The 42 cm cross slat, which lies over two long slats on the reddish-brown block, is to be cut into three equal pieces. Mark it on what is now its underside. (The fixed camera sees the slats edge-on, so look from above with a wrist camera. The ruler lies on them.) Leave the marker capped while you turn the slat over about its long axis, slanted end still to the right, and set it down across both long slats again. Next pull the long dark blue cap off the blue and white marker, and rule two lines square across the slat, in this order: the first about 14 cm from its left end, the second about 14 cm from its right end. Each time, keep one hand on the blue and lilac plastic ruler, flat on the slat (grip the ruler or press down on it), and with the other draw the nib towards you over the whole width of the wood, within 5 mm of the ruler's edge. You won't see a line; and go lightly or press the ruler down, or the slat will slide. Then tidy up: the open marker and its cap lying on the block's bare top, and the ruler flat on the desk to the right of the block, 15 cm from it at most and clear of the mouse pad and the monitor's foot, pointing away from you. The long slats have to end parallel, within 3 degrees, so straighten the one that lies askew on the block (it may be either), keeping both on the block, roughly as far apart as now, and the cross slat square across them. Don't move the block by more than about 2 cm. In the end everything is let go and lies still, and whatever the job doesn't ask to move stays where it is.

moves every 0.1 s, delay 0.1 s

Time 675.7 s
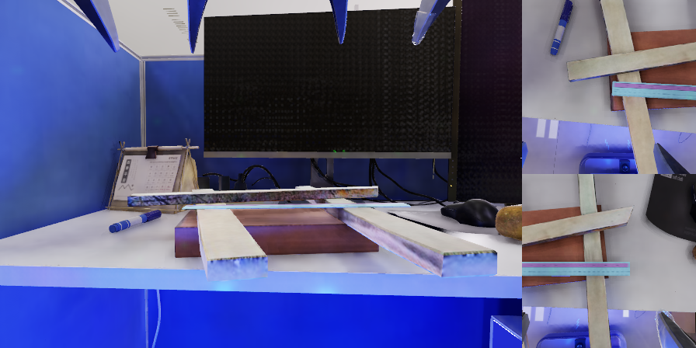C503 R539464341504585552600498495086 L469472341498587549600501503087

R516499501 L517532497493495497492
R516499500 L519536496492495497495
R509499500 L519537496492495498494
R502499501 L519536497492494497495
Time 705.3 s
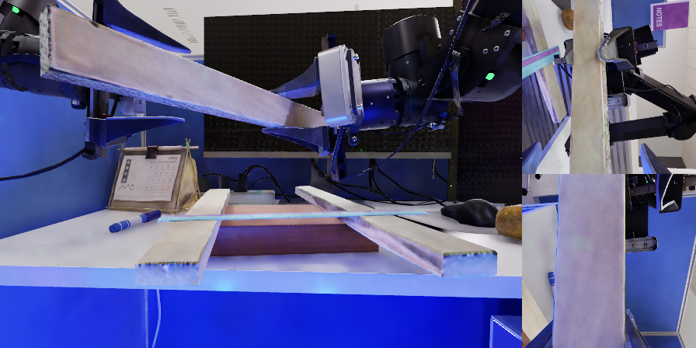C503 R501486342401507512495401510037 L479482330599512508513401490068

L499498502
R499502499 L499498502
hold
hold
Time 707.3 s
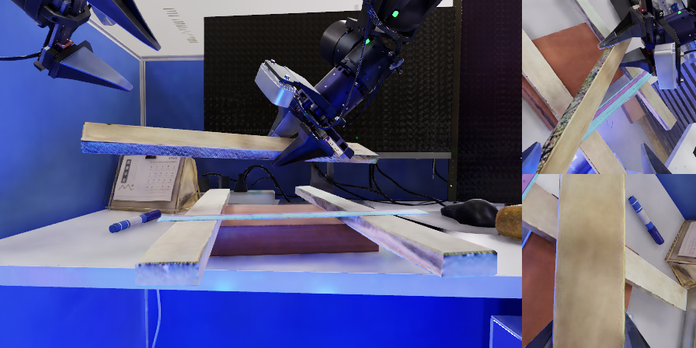C503 R503500359431569524470443577037 L464474339569560540570457443068

R501511507480510495490 L488495507515498517500
R501511507480510495490 L487496508514498517500
R501510506480510495490 L486499512510492514500
R502510506480510495490 L485501515507487511500
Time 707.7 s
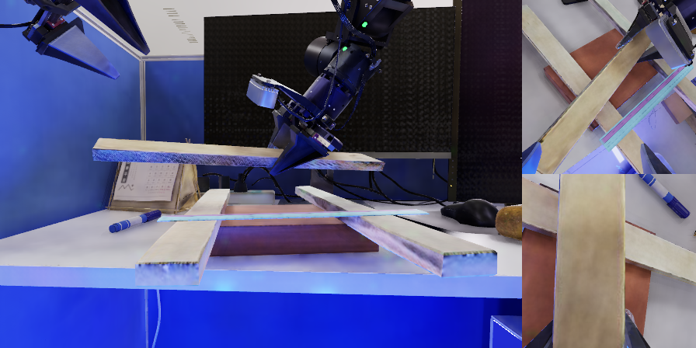C503 R503503364439578516478464591037 L459472341554565553578483440068

R502510505479510495490 L488505516500483503500
R502510505479510495490 L491508514494481496500
R503510505480510495490 L495511513490481491500
R503510504480510495490 L496511512489481490500
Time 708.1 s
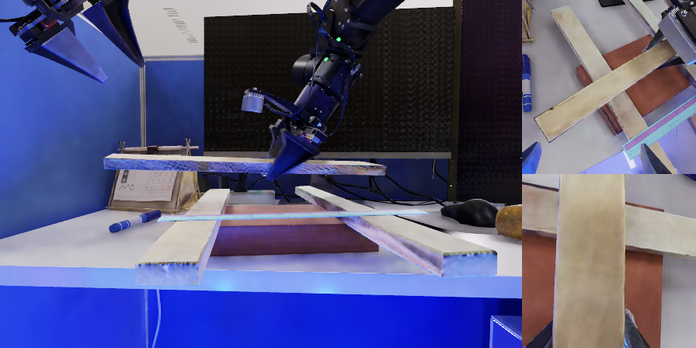C503 R503507368445584505488486598037 L455475346542568560589481459068

R503514500485507497490 L497509513490481489500
R503519496489504498490 L496508513490480489500
R501517496494502499490 L496509513490480489500
R500514497497501500490 L495509512490480490500
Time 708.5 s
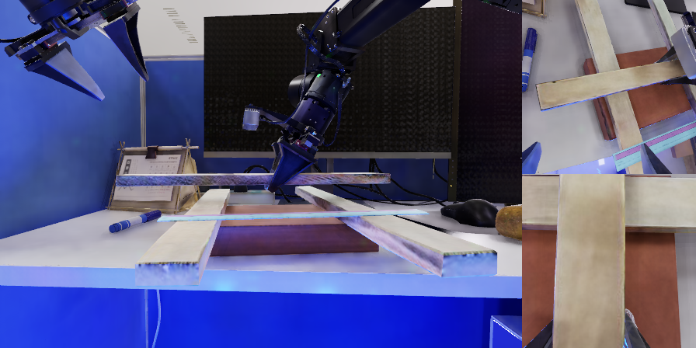C503 R504513369449586497495500600037 L454478350537571560593466483068

R499509498 L495510512490481490500
R499505499 L495510511489481490500
L495511511489481489500
R499498498 L495511510489480489500
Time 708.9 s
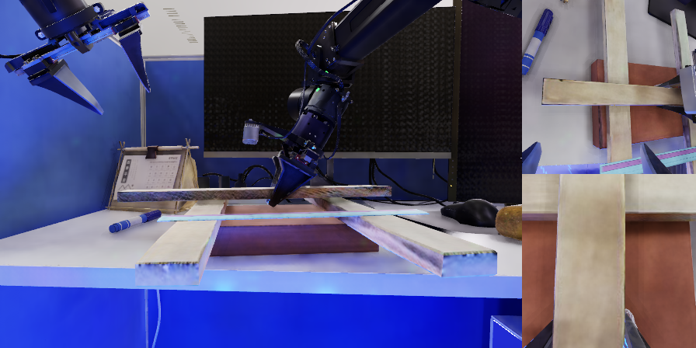C503 R504517369450586497496501600037 L453482354533574558589454508068

R499496498499499502524 L495511510489480490500
R499496498499499501524 L495511510489480490500
R499495497499499501521 L495511510489481490500
R500499496 L495512510489481490500
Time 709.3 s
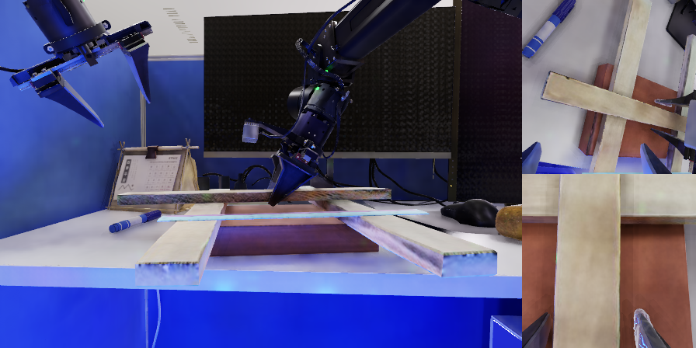C503 R504516370449586498496500600060 L451485358529578556577447535068

R507487497 L495511509489482491500
R514474498 L496511508490483491500
R515473499500500501500 L497509506492486493500
R520476493499505500500 L497508506492487493500
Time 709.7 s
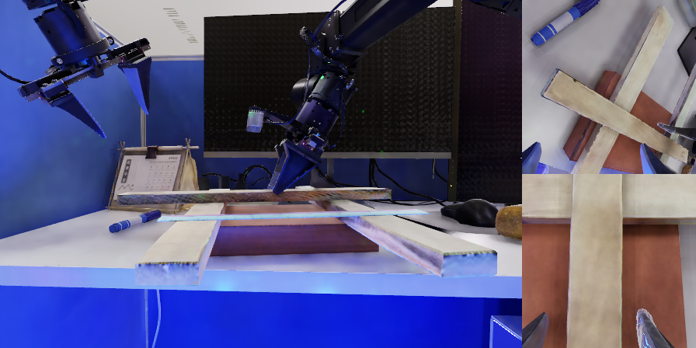C503 R507510370448586497496501600060 L450488361527581552563445555068

R523475487500509499500 L496508507492486493500
R521476488501510499500 L497508506493487494500
R523479489501513498500 L498509505492486493500
R527484485500516497500 L497510507492485492500
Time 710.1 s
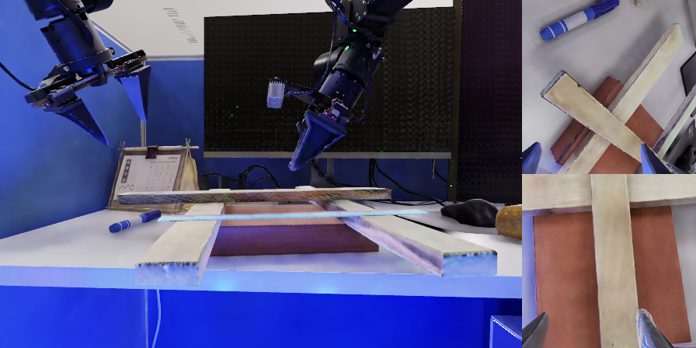C503 R515501364449586502507502600060 L449490364525583549550445568068

R521488488500514498500 L497509505493487494500
R522486490502514498500 L497509505493486494500
R525487487501516498500 L497509507493484494500
R522488489501513498500 L497509506494486495500
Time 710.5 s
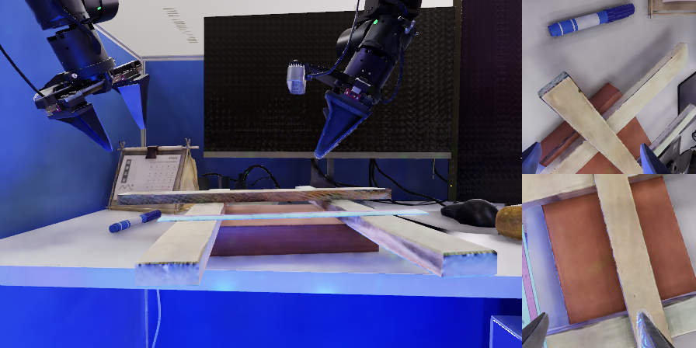C503 R524496357452587510525503597060 L448493366524585547533448579068

R522486490501514498493 L496509505494486496496
R526487486500516497493 L495509507494483495500
R522488488500514497495 L495509506495485496500
R523487488500514497494 L495510506494484496500
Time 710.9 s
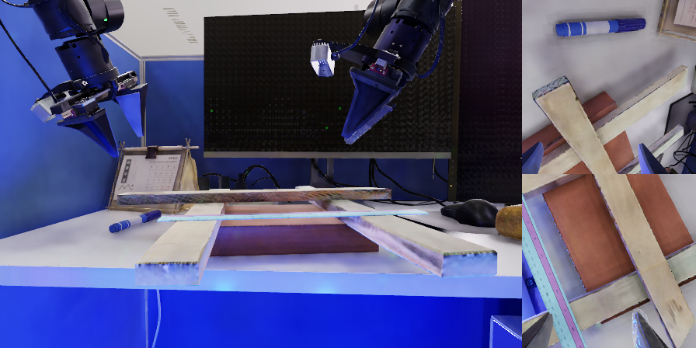C503 R532490352456588519541501591054 L447496369521587545515451586065

R526488485500516497494 L495509508494482496500
R521490488500513498500 L496509505495485497500
R517492492500510498500 L495510505495484497494
R515496492499509498500 L495510507494481496494
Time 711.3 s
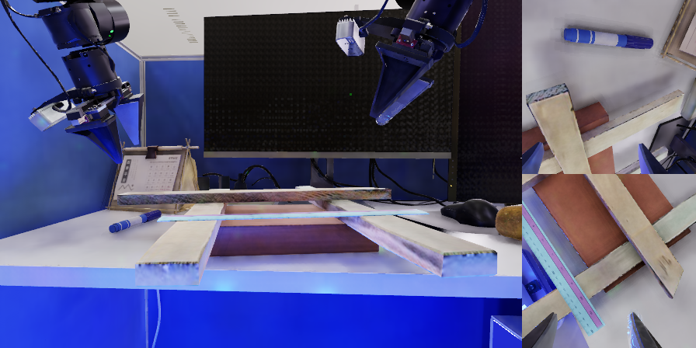C503 R538486347460588525554501584048 L446498371517588544498456590063

R511497495499507498500 L495513509493478495494
R506498499500504498500 L494513508492477495500
R503502501 L494513508492477495495
R502501501 L494513507493477495500
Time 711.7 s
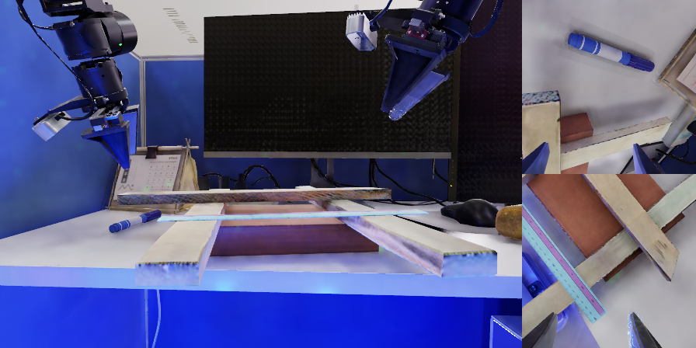C503 R541485345462589527559500581048 L445501376512590541472464589056

R502501501 L493513507493477495495
R502501501 L493513508493476495500
L493513508492476495495
L494513507492477495500
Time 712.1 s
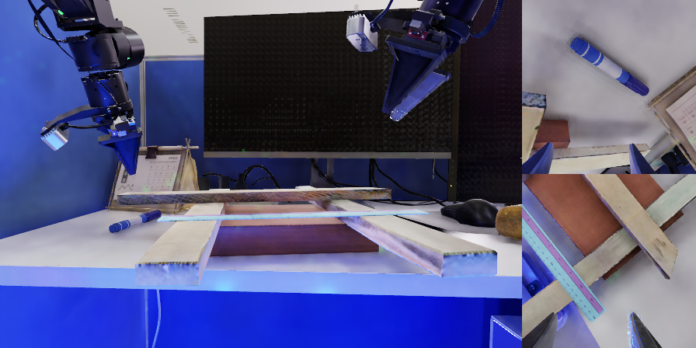C503 R542485345463589527559500581048 L444505380508593537446473580050

L493513506492477495495
L493513506492477495500
L493514505492476495495
L494514505492476495500
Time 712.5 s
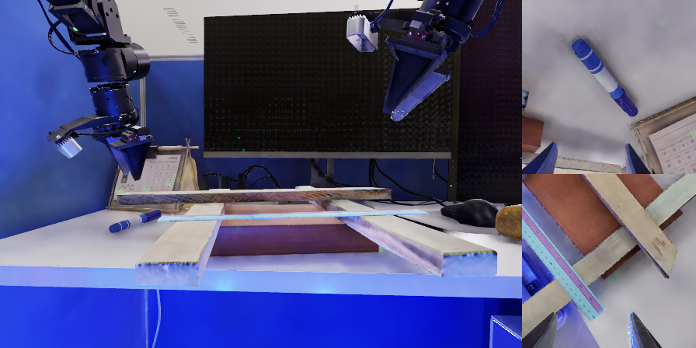C503 R542485346464589527559500581048 L442508384505595531425483564045

L494513505492477495495
L494512505492479496500
L495510501494485497500
L497509499494487498500
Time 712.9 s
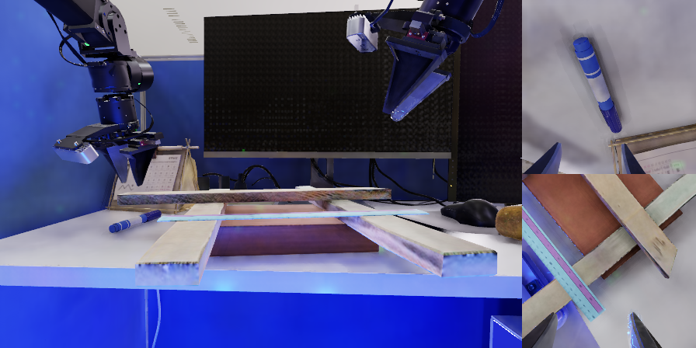C503 R542485346464589527559500581048 L441512387504597526411491546041

L498508500495487498500
L497509501494487497500
L496509500495489498500
L497508499495490498500
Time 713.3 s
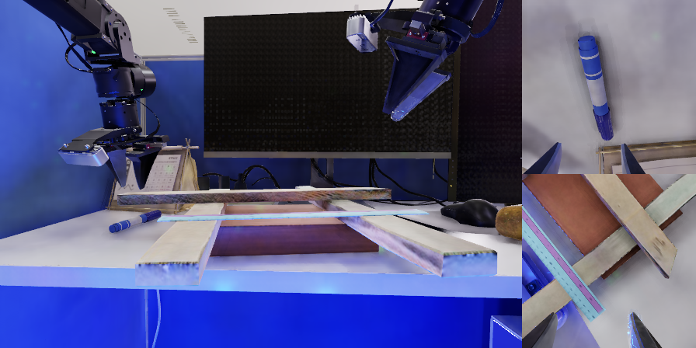C503 R542485346464589527559500581048 L440514389503597523406495534041

L498508499495489497500
L499507498496492498500
L500506496496496499500
L500503496497498499500
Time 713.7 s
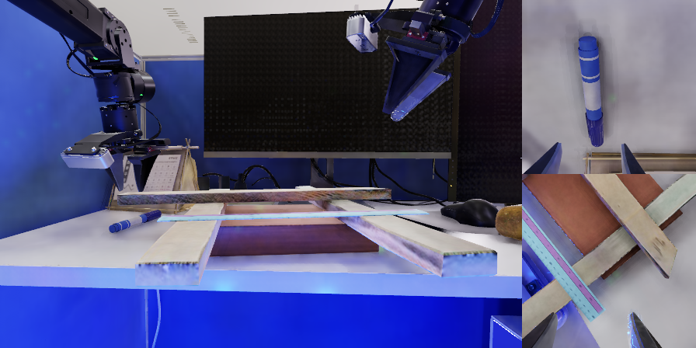C503 R542485346464589527559500581048 L439515390503598521403498526041

L500503496
L500504496
L501504496
L501503497
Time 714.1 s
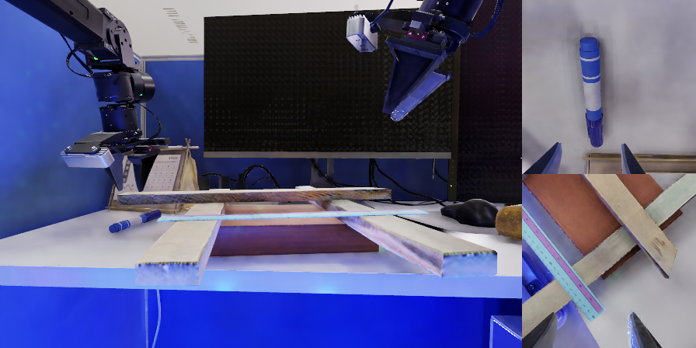C503 R542485346464589527559500581048 L439515389503598520403498525041

L501502498
L500501499
L500500500
hold
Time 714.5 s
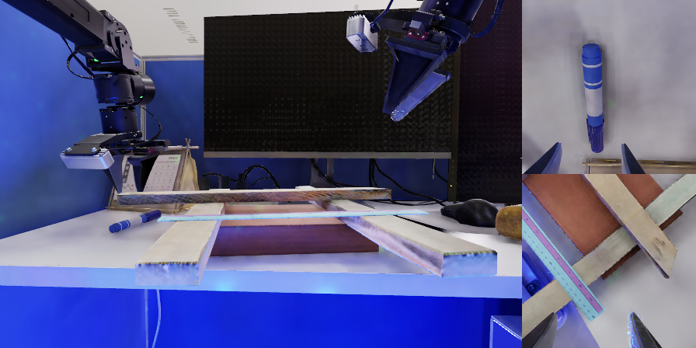C503 R542485346464589527559500581048 L439516389503598518403499524041

hold
L501514499498501501500
L502528497496501501500
L502534496495501501500
L502532497496501501500
L501522501
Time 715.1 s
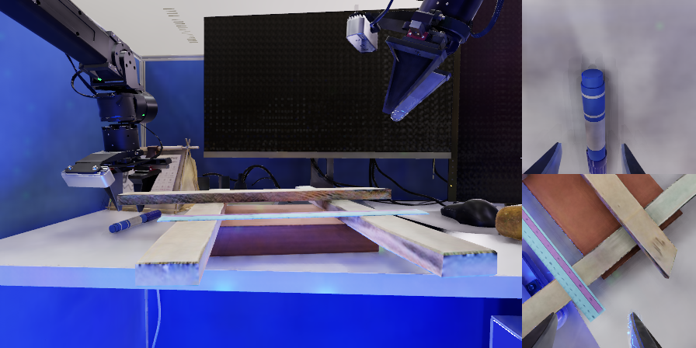C503 R542485346464589527559500581048 L440526387503599512403499525041

L501516502
L500508502
L500503501
L500501500500501500460
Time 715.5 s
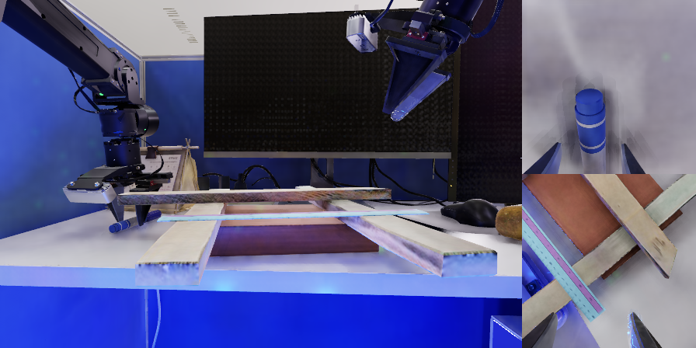C503 R542485346464589527559500581048 L440530387503599512403500525041

L500501500499501500460
L500501500499501500475
L500501499499501500485
L500501499500500500485
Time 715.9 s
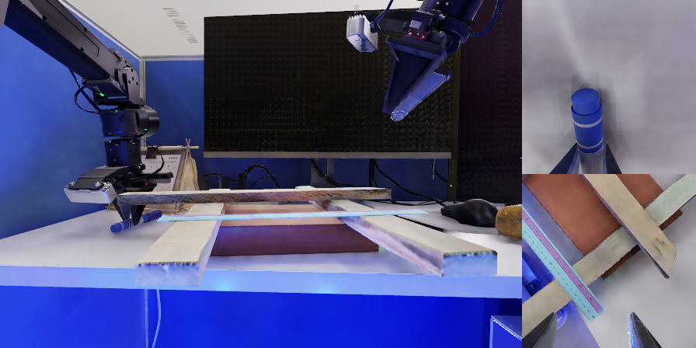C503 R542485346464589527559500581048 L440530388503599512403500525016

L500500499500500500485
R486502493499498506500
R473503486499496513500
R463503482500494517500
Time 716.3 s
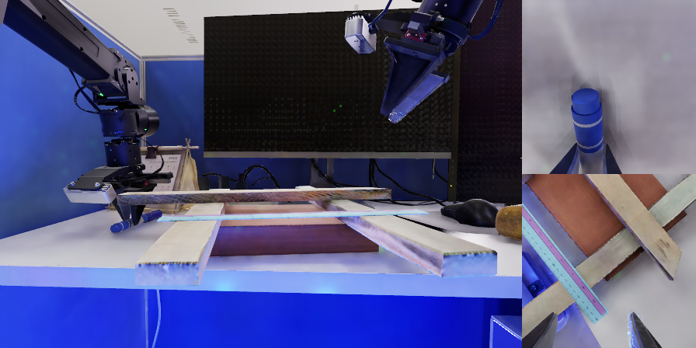C503 R538487343458588525557504582048 L440530388503599512403500525016

R461500483501494518500
R470499488501496514500
R474499490500497513500 L500485499501500500490
R473500489500497514500 L500470500503500500490
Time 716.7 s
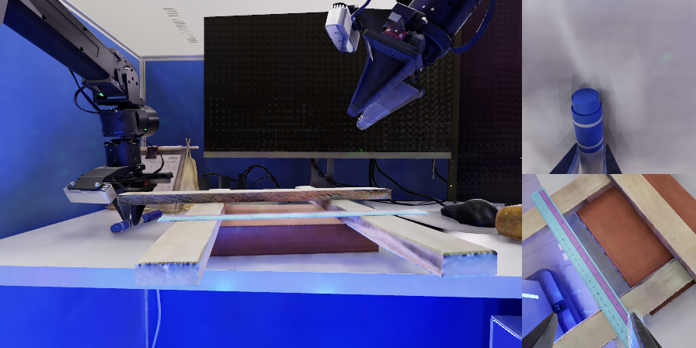C503 R527488338443579522552514585048 L440530387503599512403500525016

R473500488500496514500 L500463501504500500490
R476498490501496512500 L505457501510504502490
R479497491501497511500 L509458496512508505490
R486497494501498507500 L508470500510507505490
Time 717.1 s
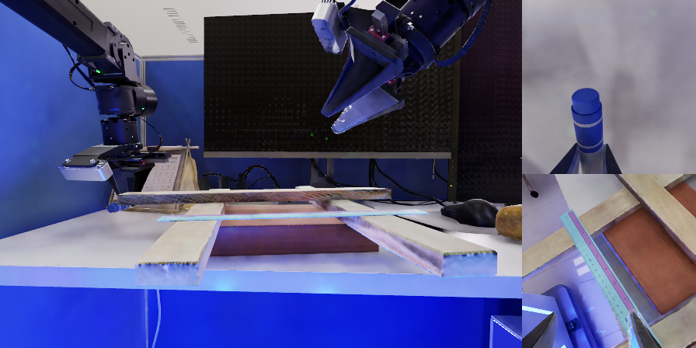C503 R518489334431570519546521587048 L441517384501599517405496530016

R493497498501499504500 L509478502512509506490
R498497500 L509485496513511509490
R498498499 L511479496517513511490
R498498499 L516475499519514510490
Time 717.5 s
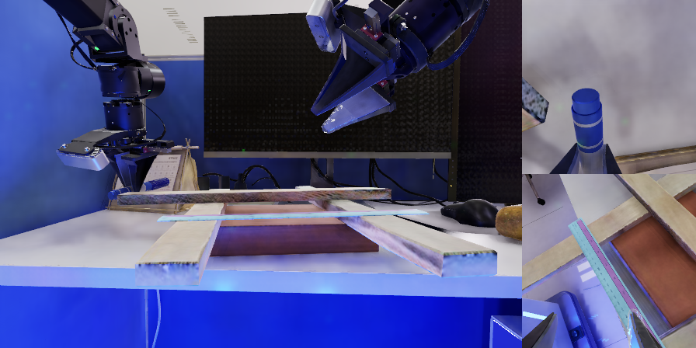C503 R517489333430569519545521587048 L445512381496596529410484541016

R498498499 L514476500518514510490
R499498499 L513477499518514511490
L513477498518514511490
L514476498518514511490
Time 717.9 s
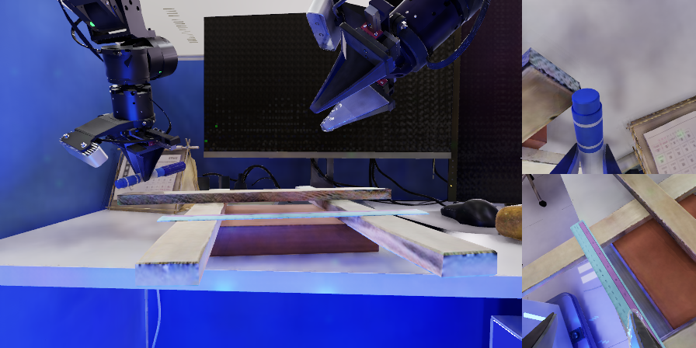C503 R516488333429568519544522587048 L451507376493588546423466553016

L513475499518514511490
L513475498518513510490
L514475498518513510490
L514474498518513510490
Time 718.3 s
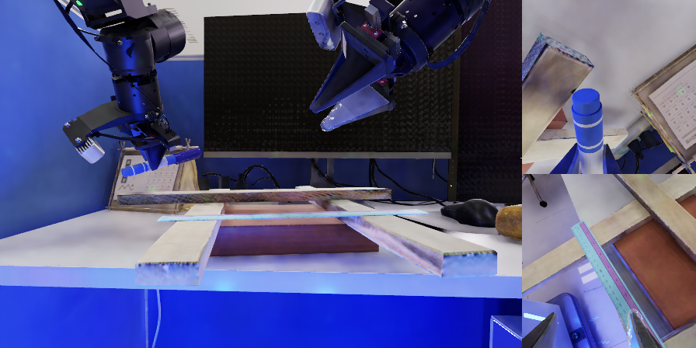C503 R516488333429568519544522587048 L456502372493578562438448559016

L514474498518513511490
L514474497518513511490
L515475496518513510490
L515475496519513510490
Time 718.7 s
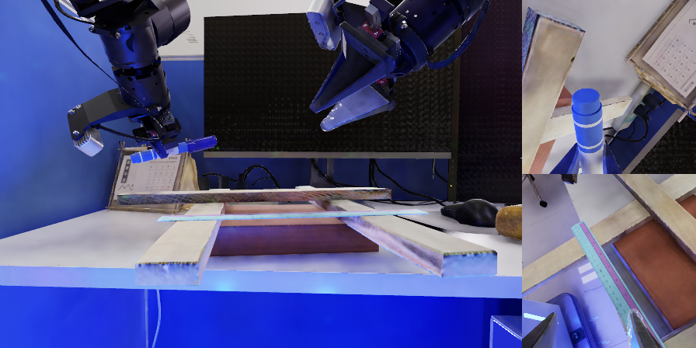C503 R516488333429568519544522587048 L462497368497566575458431559016

L515477496519513510490
L515478496519513509490
L515479496519513509490
L515480496519513509490
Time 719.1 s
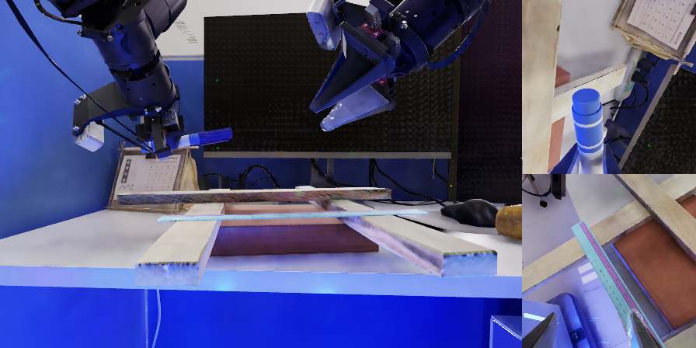C503 R516488333429568519544522587048 L468494364505552585477417552016

L515482495519513509490
L516483494519513508490
L517484494519513508490
L518484493519514507490
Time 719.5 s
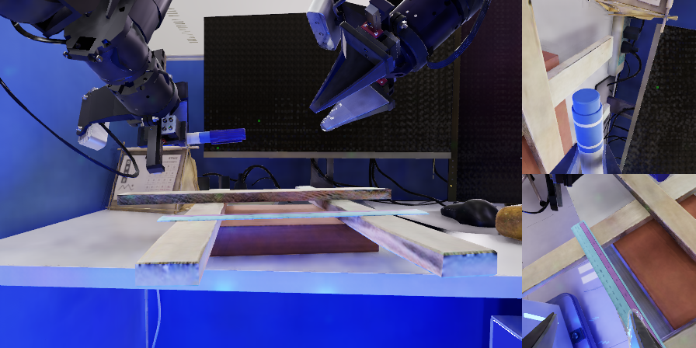C503 R516488333429568519544522587048 L473493360515538591497408539016

L518484493519514507490
L518485492518515507490
L519486492518515507490
L519487491518515508490
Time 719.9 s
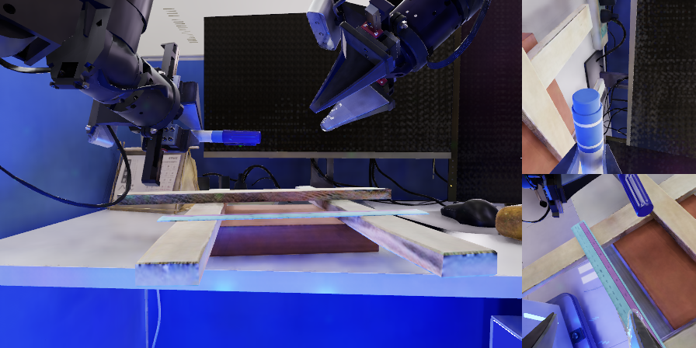C503 R516488333429568519544522587048 L478493356530524592513403521016

L518487490518514508490
L518487490519514507490
L518487490519514507490
L518487489519515507490
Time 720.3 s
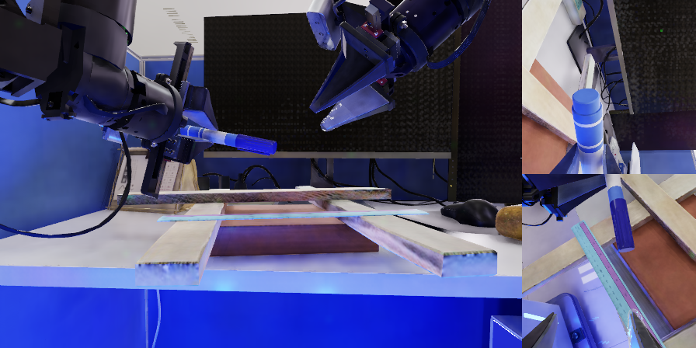C503 R516488333429568519544522587048 L484493351545513588526404501016

L518486489518515507490
L516487490517513506490
L511488493513509504490
L508488494512507503490
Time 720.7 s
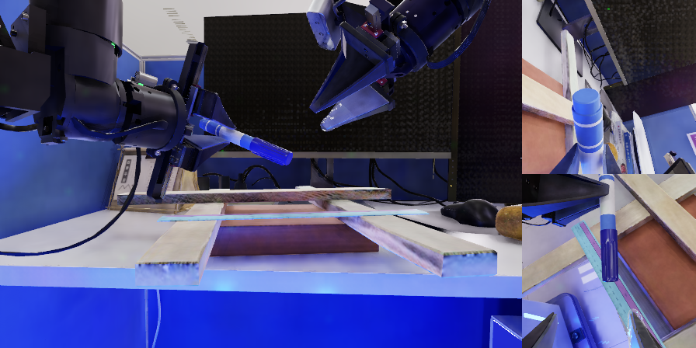C503 R516488333429568519544522587048 L490493347559505581534408481016

L507488495511507502490
L507490496510506502490
L507490496510506502490
L505490497508504501490
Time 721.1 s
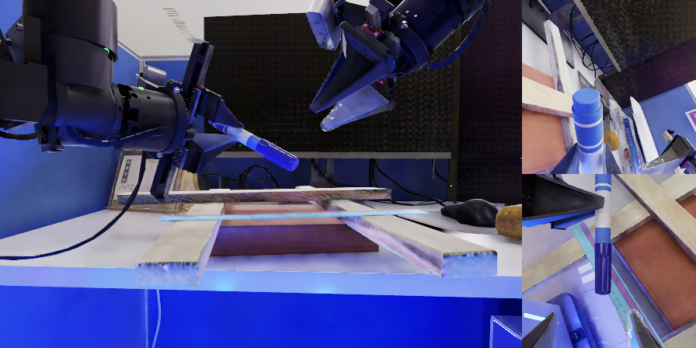C503 R516488333429568519544522587048 L492493345565502576537412471016

L505489497508504500490
L506490497509505501490
L505490497508504500490
L502489499506502499490
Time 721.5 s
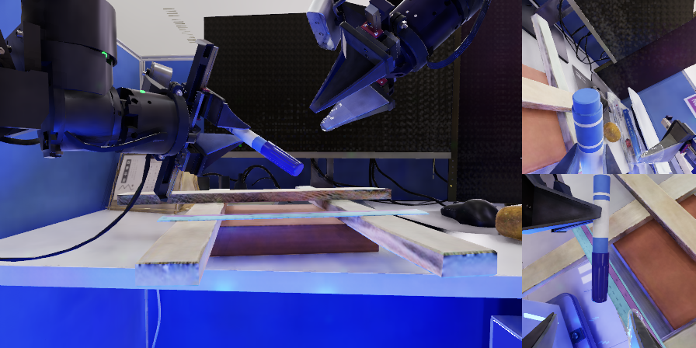C503 R516488333429568519544522587048 L494493343570501572538414464016

L500489501505500498490
L500490501504500498490
L500490501504500498490
L500490501504500498490
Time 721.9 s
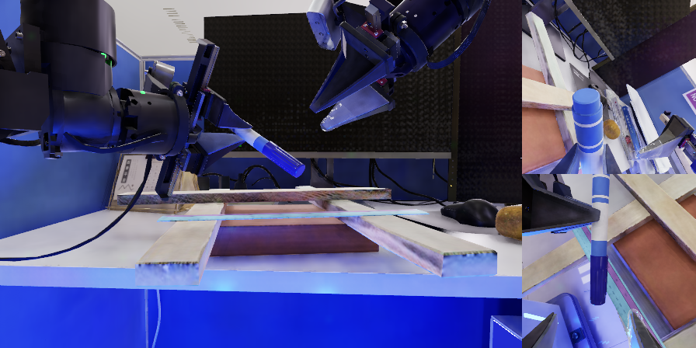C503 R516488333429568519544522587048 L494492343570499571537415463016

L500492501503500498490
L500495501
L500497501
hold
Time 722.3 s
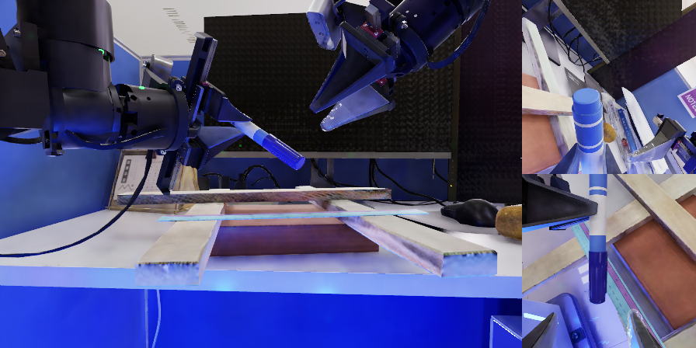C503 R516488333429568519544522587048 L494490344570497571536415461016

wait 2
R489510503
R479519505
R475524507
R478522508
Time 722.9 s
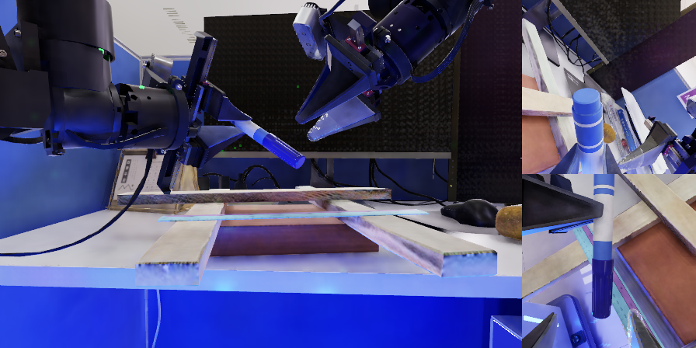C503 R510494333428567518543522588048 L494490344570496571536415460016

R484515508
R489511507
R495506505
R498504503
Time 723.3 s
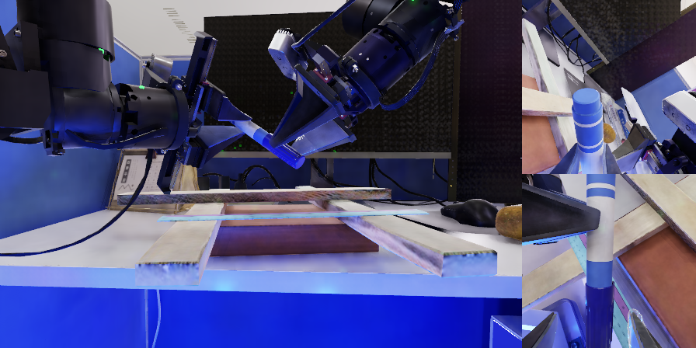C503 R505498335428567518543522587048 L494490344570496571536415460016

R500503502500501499460
R500503502500501499460
R500503502500501499466
R499502499499500500483
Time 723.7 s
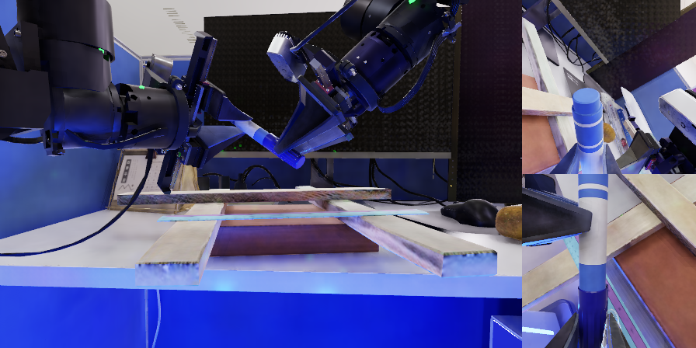C503 R506498336429567520544521587018 L494490344570496571536415460016

R499501499499500500483
R499501499499500500483
L500500500500499500514
L500499500500499500509
L500499500500500500507
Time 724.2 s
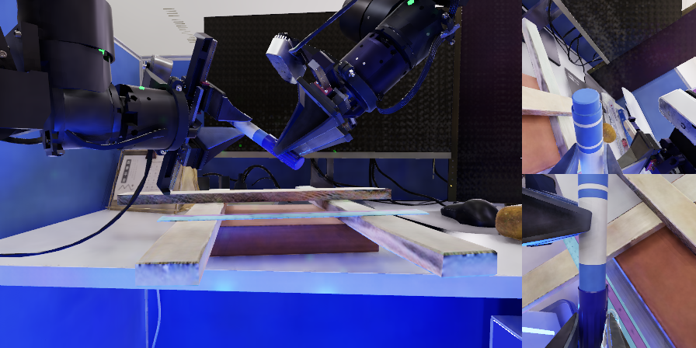C503 R505498335429568519544522587018 L494490344570496572536415461025

hold
R502499501
hold
L499499501498504502500
L497498503497508504500
L496497503495511505500
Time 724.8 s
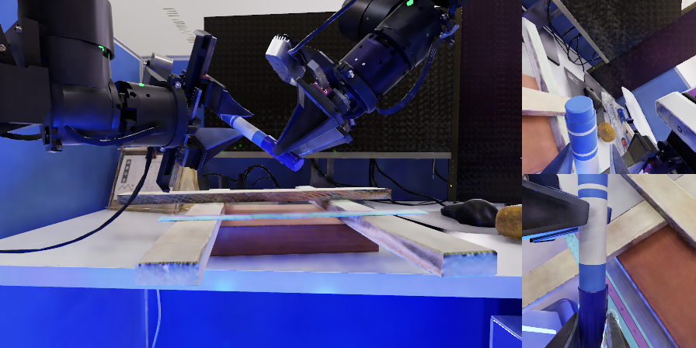C503 R505498335429568519544523587018 L494489345573498569536415461025

L496499502495512506500
L498501501495510505500
L499502500496508505500
L500502499498505503500
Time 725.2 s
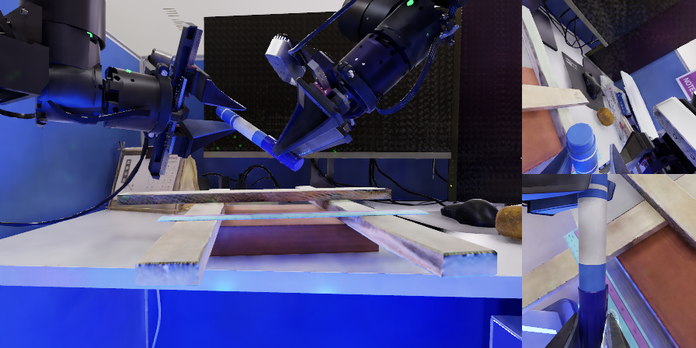C503 R505498335429568519544523587018 L492488346580506560536415461025

L500502499500502502500
L500502499500501501476
L500501500500501501476
L501500499500501500486
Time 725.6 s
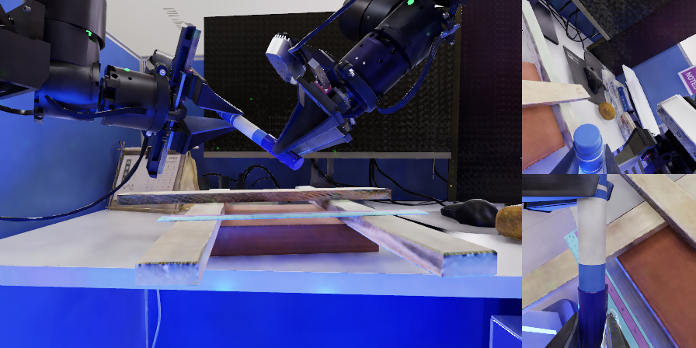C503 R505498335429567519544523587018 L492488346581507559536415461015

L500501499500501500486
L500500499500500500486
L496497502
L491494505
L488491507
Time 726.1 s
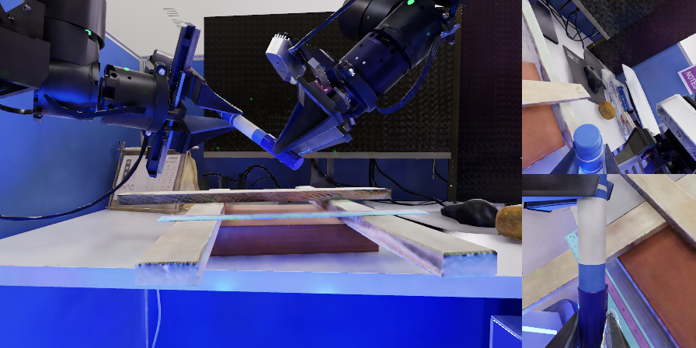C503 R505498335428567518543523587018 L491488346582508557536415461015

R501502502 L486489510
R503503502 L483488514
R504504501500502497490 L481487516501496499490
R506506500499502497490 L477485519501494499490
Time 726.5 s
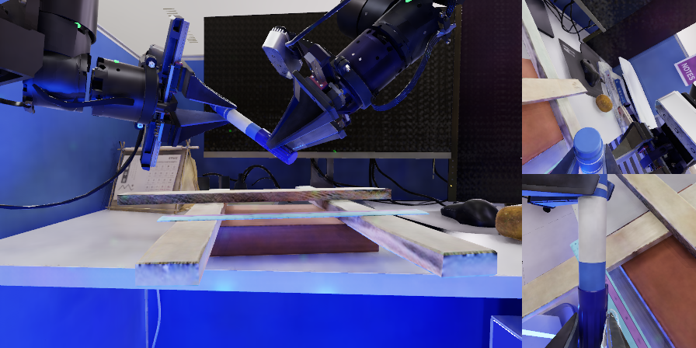C503 R503496335426565519542522588018 L489486346585509552534415460015

R507508500498502496490 L473483521502493499490
R505507499498502497490 L465487518503494500490
R497500498 L465495507502499501490
R496498499 L468499502502501502490
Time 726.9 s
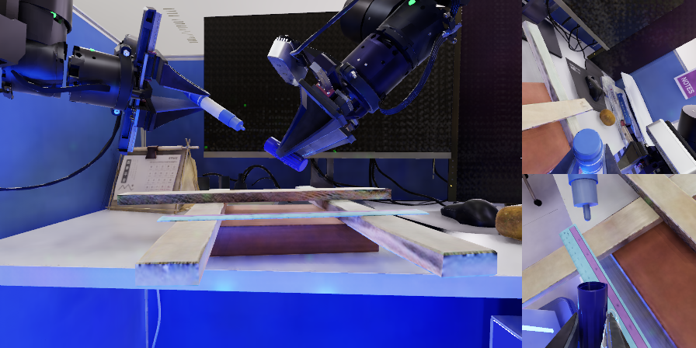C503 R506499335430569520545521587018 L477481353581507558536416460015

R500499506501494497490 L479497506507504506490
R503502511502490492490 L488495511512507510490
R507506513502486487490 L491492516516508513490
R510509512503485485490 L491494516516508514490
